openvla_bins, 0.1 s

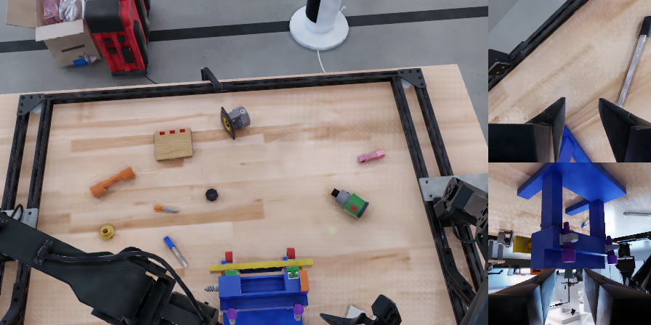R 122 262 691, -63 -26 73, -66 67 -33, 27. L -131 298 703, 3 67 74, -82 -41 40, 31. Camera 904, -1 -44 -90

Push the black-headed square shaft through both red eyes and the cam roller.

128 128 128 128 128 128 88 109 136 134 132 126 141 96
